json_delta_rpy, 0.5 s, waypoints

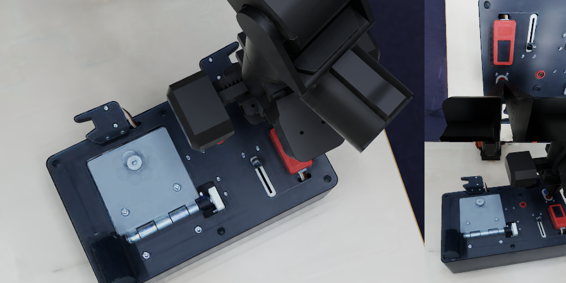R 237 132 100, 1 0 -100, 17 -98 1, 0. Camera 405 27 764, -21 6 -98, 28 96 0

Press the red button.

{"arm": {"position": {"x": -0.1, "y": -0.6, "z": -8.1}, "rotation": {"roll": 0.1, "pitch": 0.5, "yaw": -0.1}}}
